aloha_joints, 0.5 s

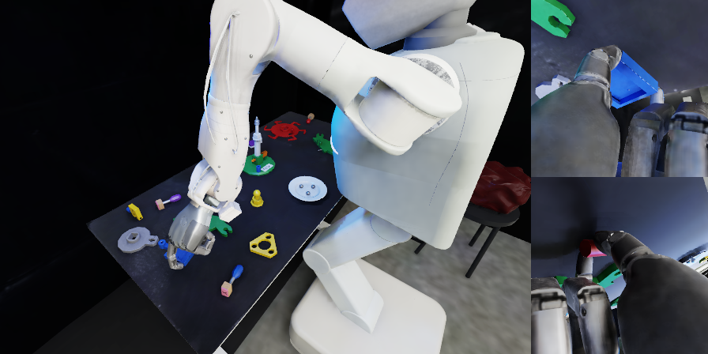R joints 74 -93 -36 98 -94 -29 18, 247 -384 13, 2 37 -93, -100 5 0, 12, tips -43 -84 197, -42 -104 198, -26 -75 100, -5 -78 93, 13 -85 83. L joints 125 -17 -110 105 48 -36 -17, 311 491 70, 0 0 -100, -30 96 0, 53, tips -48 66 199, -49 131 200, -25 77 99, -4 79 94, 15 84 84. Camera -80 660 622, 51 -60 -62, -77 -64 0
[2.183, -0.304, -1.915, 1.828, 0.845, -0.635, -0.288, 0.55, -0.048, 0.066, 0.199, -0.049, 0.131, 0.200, -0.025, 0.077, 0.099, -0.004, 0.079, 0.094, 0.015, 0.084, 0.084, 1.295, -1.615, -0.635, 1.702, -1.649, -0.510, 0.307, 0.12, -0.043, -0.084, 0.197, -0.042, -0.104, 0.198, -0.026, -0.075, 0.100, -0.005, -0.078, 0.093, 0.013, -0.085, 0.083]

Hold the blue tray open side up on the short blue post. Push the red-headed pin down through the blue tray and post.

[2.513, -0.069, -1.953, 2.096, 0.669, -0.534, -0.255, 0.08, -0.048, 0.066, 0.199, -0.049, 0.131, 0.200, -0.025, 0.077, 0.099, -0.004, 0.079, 0.094, 0.015, 0.084, 0.084, 1.295, -1.615, -0.635, 1.702, -1.649, -0.510, 0.307, 0.00, -0.043, -0.084, 0.197, -0.042, -0.104, 0.198, -0.026, -0.076, 0.100, -0.005, -0.078, 0.093, 0.013, -0.085, 0.083]
